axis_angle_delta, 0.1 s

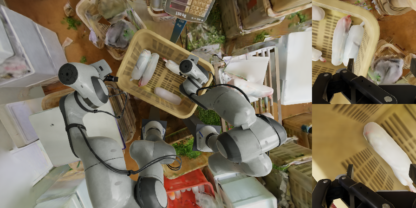R 481 -18 32, 2 -32 -95, -46 84 -29, 87. L 382 519 287, 0 -1 -100, 11 99 -1, 87. Camera 391 242 1051, -18 -2 -98, 9 -100 0

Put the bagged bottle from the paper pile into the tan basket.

right position: -0.3 -3.0 5.9; rotation: 0.14 0.08 -0.99 13.2; gripper: 8.8
left rotation: 0.12 0.17 0.98 0.1; gripper: 8.8
